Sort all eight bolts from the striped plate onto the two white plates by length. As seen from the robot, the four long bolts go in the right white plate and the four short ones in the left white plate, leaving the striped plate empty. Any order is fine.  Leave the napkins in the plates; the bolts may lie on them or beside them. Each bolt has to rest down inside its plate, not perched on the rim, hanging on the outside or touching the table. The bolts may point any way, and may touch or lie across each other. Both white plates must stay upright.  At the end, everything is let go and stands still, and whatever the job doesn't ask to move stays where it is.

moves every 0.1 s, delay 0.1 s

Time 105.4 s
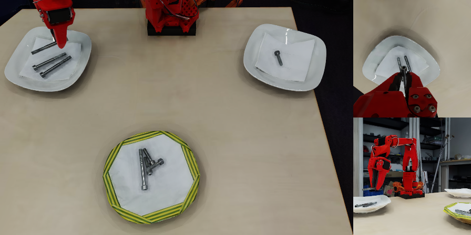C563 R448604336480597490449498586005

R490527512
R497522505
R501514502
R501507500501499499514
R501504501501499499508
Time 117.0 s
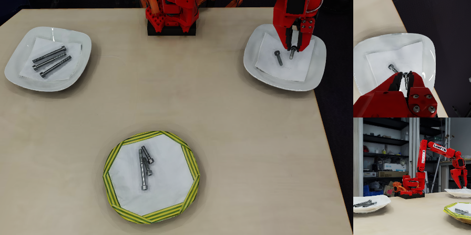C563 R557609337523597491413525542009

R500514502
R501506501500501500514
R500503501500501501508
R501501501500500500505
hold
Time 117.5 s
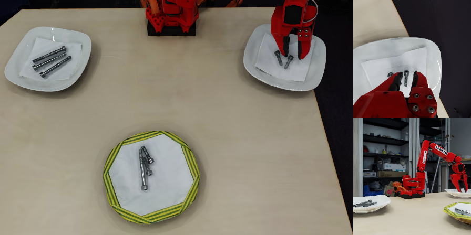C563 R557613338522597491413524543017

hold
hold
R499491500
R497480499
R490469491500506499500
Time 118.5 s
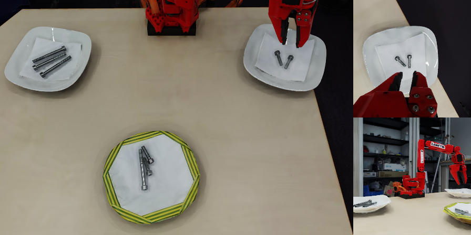C563 R552603336519598491415521548016

R499499497
R499498497
R500499498
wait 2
R491499491498498500494
R481500482496496501494
R475501477495496501500
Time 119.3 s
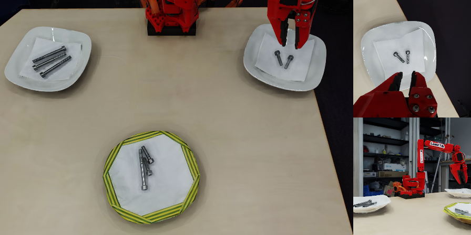C563 R550601333520597489415523547013

R473502475494497501500
R472501475494497502500
R483501485496498501500
R482501485496499502500
R476502481495496503500
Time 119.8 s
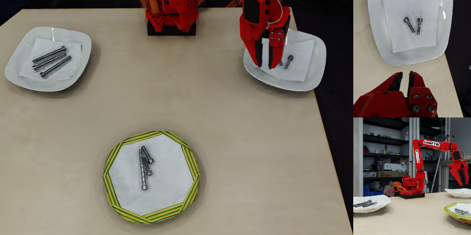C563 R539602322519596481412525540010

R471502476494498504500
R482502485497499503500
R482503486497499503500
R476503481496496505500
R470503477495497506500
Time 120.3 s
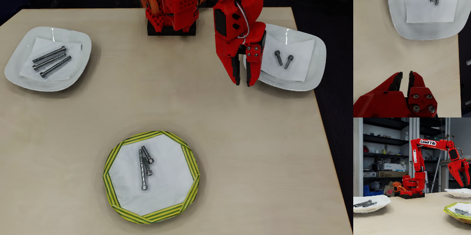C563 R528602313515595473408524532010

R482503486498499504500
R482503485498498504500
R477502479496494506500
R471502476496495507500
R482502485498497504500
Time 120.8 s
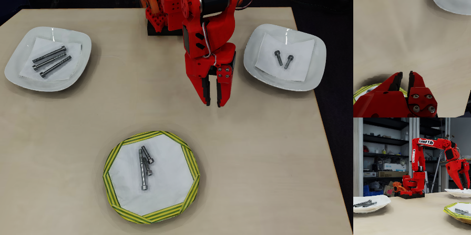C563 R516603304508595470404516524010

R482503485498496505500
R477503480497492507500
R472503476497492508500
R471504476497491508500
R472505477498490509500
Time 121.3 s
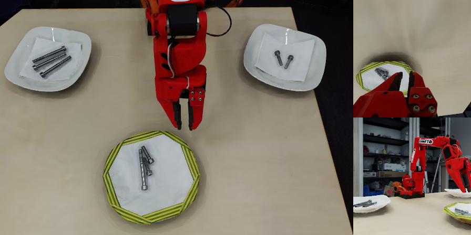C563 R504604294502593464401506510010

R477505481500492507500
R482508485501492506500
R485509486500492506500
R487509488500493505500
R490508491501494504500
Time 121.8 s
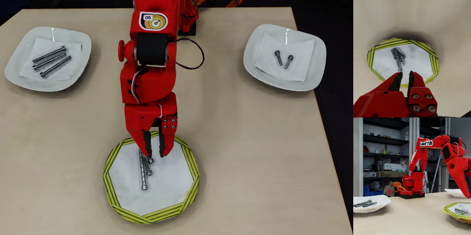C563 R494606285497592461400494495010

R493507494502496503500
R496508496501496502500
R497509497501497502500
R497508496500497502500
R498507495500496502500
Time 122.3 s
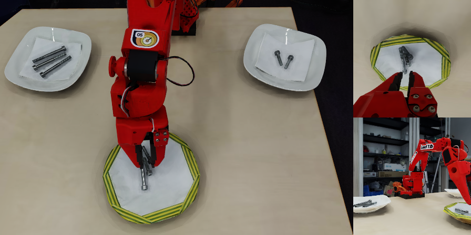C563 R491609282495592462401490488010

R497507495500497502500
R498507496500497502500
R499505499
R500503500
hold
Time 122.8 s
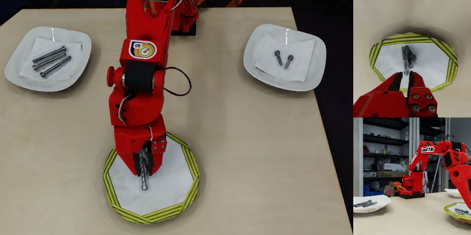C563 R490611280495592461402488485010

hold
R499506498
R498511495
R498512495
R499511496
R499508497
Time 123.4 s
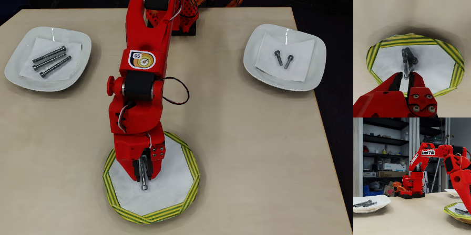C563 R490615279495592461402488485010

R499506498
R500504499501500500490
R501503500501500500490
R500502501
R500502502
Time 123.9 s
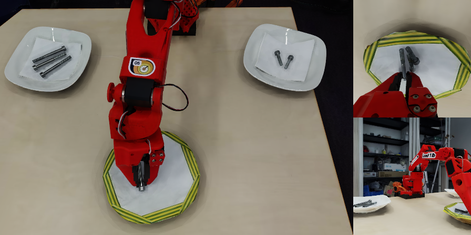C563 R489616277495592460402488485005

R500502502
R500494502
R501489503
R498477505
R495469508500502500496
R488468513499505500496
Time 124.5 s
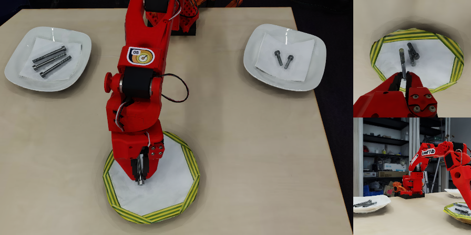C563 R489610279494592461402488485005

R484472518499506500496
R489483512500504500496
R496493504
hold
hold
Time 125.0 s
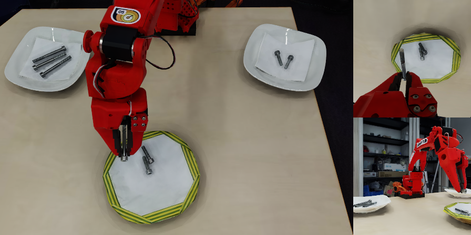C563 R485602284492592462401488492005

hold
R492499509500503500496
R483498519500507500496
R476497524499511500496
R474496526499512500496
R473497526499513500496
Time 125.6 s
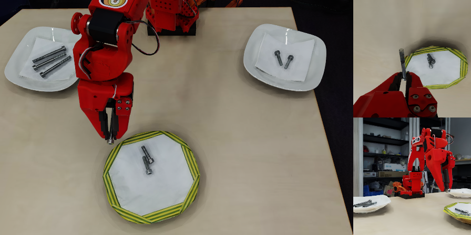C563 R478601292488593464401488502005

R483498516499508500496
R483499516500509500496
R479499522500512500496
R477499524500513500496
R476499524499513501496
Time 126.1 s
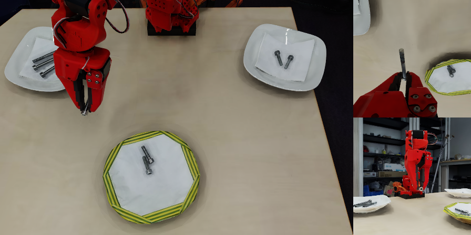C563 R467601302482593468403489521005

R475499525499515501496
R479499521500513500496
R479500521500513500496
R476502525500515500496
R480502522500513500496
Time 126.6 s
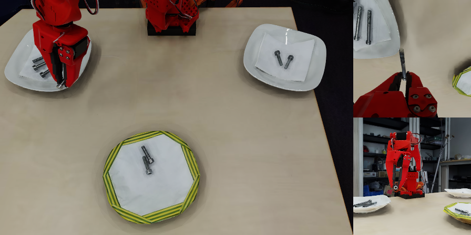C563 R456601314475593473411488543005

R481508520500512500496
R479514521500513500496
R481516522501513499496
R488523516501509498496
R492528511501505499496
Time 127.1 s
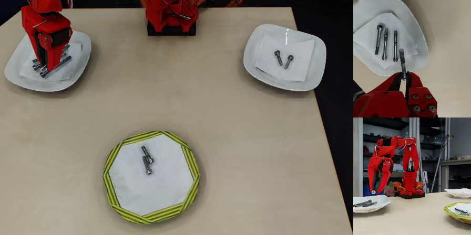C563 R446605323468592478422488562005

R498524507501502498496
R501514503
R501506501500500499514
R501504501501500499507
R501502501500500499505
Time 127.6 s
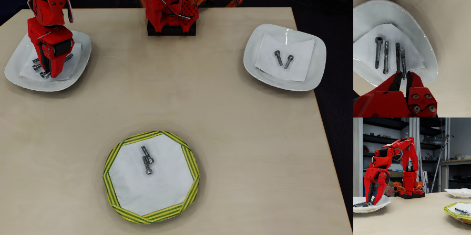C563 R444613325468592479424488564010

hold
hold
hold
R503491501
R506481501
R512470492500494501500
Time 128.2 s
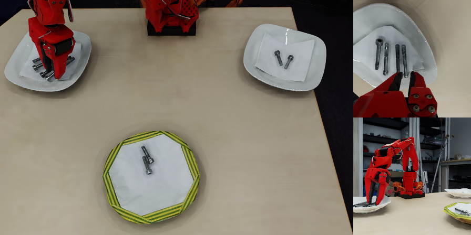C563 R445612326470593480424489564012

R516463483499489502500
R510475486499492502500
R504490492499496502500
R502498497
R502498497
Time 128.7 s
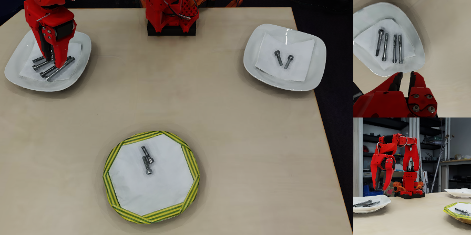C563 R449602324472594479420489559012

R502498497
R502498497
R501499498
hold
hold
hold
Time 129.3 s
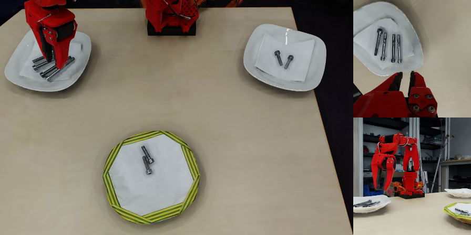C563 R450602324472594479419489558012

R505499495500496500500
R511500491502491499500
R518502486503485499500
R523503483504482499500
R526503482505480498500
R525503482505480498500
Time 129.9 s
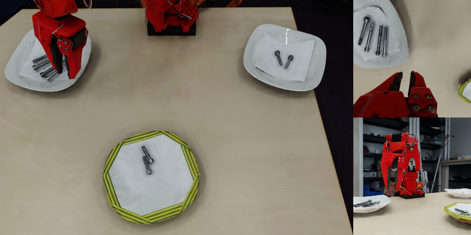C563 R457602317477595477409488539012

R525504482505480498500
R525505483505480498500
R525506483505480499500
R525507483505480499500
R526506483505480499500
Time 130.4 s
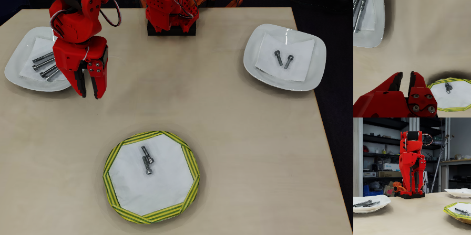C563 R469603308487597477401488504012

R526506483506480499500
R526505482506480499500
R525505482506481499500
R516505489504488500500
R513506491503491500500
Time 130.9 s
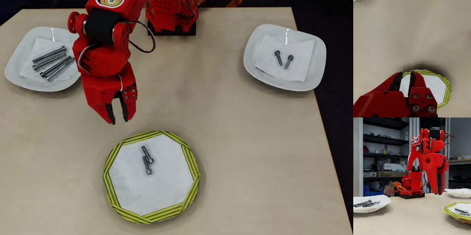C563 R481605299495598482405489471012

R513506490503490500500
R514506490504490500500
R512506493504492500500
R507505496502495500500
R504506497502496500500
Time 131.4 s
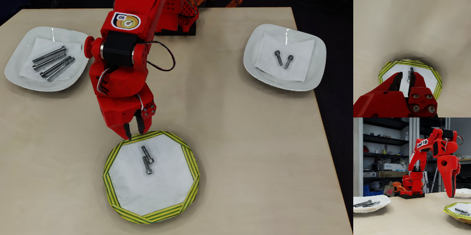C563 R486606294497599485410491457012

R503507497502497500500
R504509498502497500500
R504508498502497500500
R504507497501497500500
R503508497502497500500
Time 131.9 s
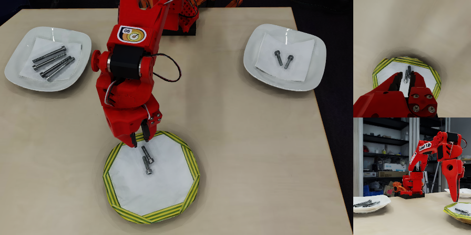C563 R488609292497599487413491452012

R502505499
R501504501
R501502501
R501503501
R500502501
R500502501
R500502501
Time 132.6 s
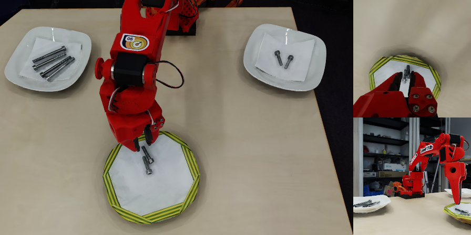C563 R489610292498599488413492450012

hold
hold
hold
R501506500
R502511500501499500500
R502512500
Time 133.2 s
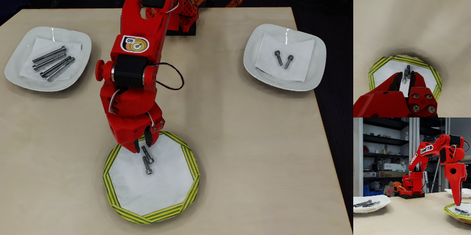C563 R489611291498599487414491450012

R501511499
R500509500
R500507501
R501504500500500500488
R500502501500500500488
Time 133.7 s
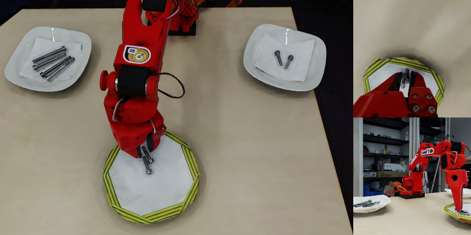C563 R489615291498599487414491450009

R500502501500500500495
R500502501
R500502501
R500495501
R500489502
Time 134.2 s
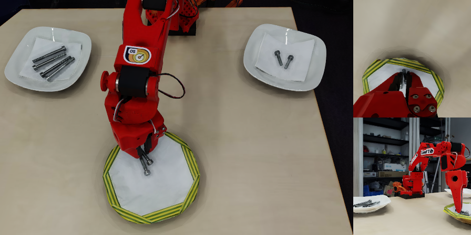C563 R489615291498599487414491450005

R504477503
R507469505499498500496
R513466507498495500496
R518469511497492500496
R513481507497495500496
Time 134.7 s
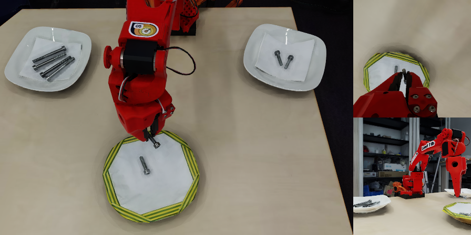C563 R493604295499600490417494445005

R504492502
hold
hold
hold
R500498499
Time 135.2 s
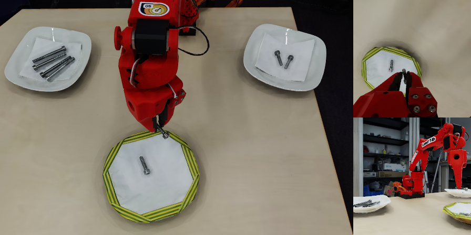C563 R495601296499599489419493442005

hold
hold
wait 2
R510500508500499500496
R520500516500498499496
R528498521500496499496
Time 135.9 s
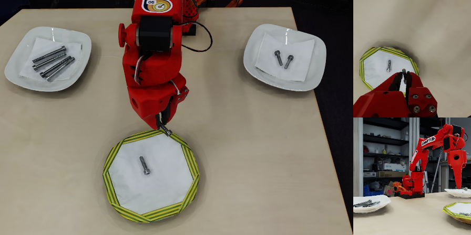C563 R498601298499599489419493441005

R529498522500495499496
R529498522499495499496
R519498514499497499496
R520498514499495499496
R524500519500494499496
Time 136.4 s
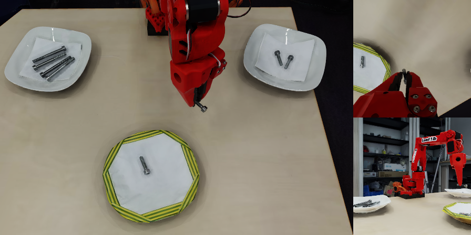C563 R510601308502599489423494436005

R529499523500492499496
R519499515500494499496
R519499515500493499496
R524499519500492499496
R530499524500490499496
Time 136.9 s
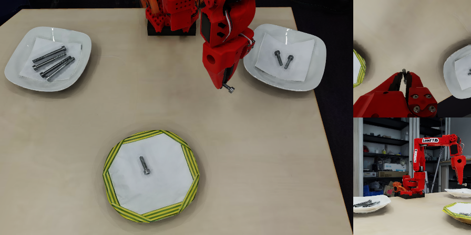C563 R522600317504599490431496428005

R519500515500493499496
R519500515500492499496
R524501520501491499496
R529502525501489499496
R519501516500493499496
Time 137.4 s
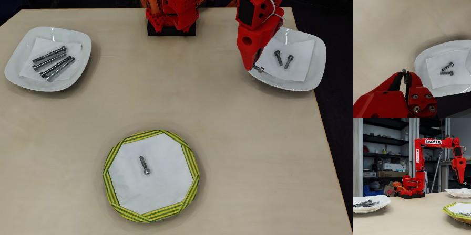C563 R534600326508599491442497419005

R518508515501494500496
R521515517501494500496
R524520522502492500496
R513513514502495501496
R506518508501498501496
